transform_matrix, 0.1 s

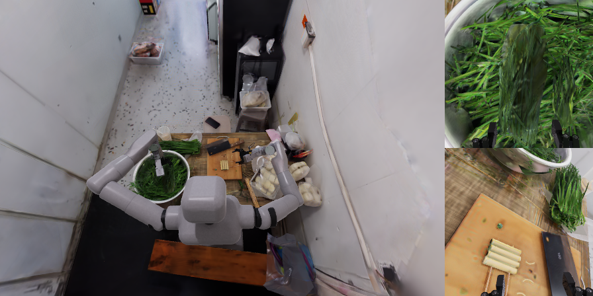R 431 -151 159, 5 83 -56, 81 30 51, 70. L 351 325 186, -18 0 -98, -29 96 5, 69. Camera -101 -38 1332, 46 -1 -89, -1 -100 1
right matrix: -0.588 0.807 0.048 0.431 0.478 0.298 0.826 -0.151 0.653 0.509 -0.561 0.159; gripper: 0.070
left matrix: -0.941 -0.286 -0.180 0.351 -0.289 0.957 -0.005 0.325 0.174 0.048 -0.984 0.186; gripper: 0.069

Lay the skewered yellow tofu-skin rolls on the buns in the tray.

right matrix: -0.656 0.754 0.004 0.435 0.488 0.421 0.765 -0.162 0.575 0.504 -0.644 0.145
left matrix: -0.941 -0.285 -0.181 0.351 -0.289 0.957 -0.004 0.325 0.174 0.049 -0.984 0.186; gripper: 0.070
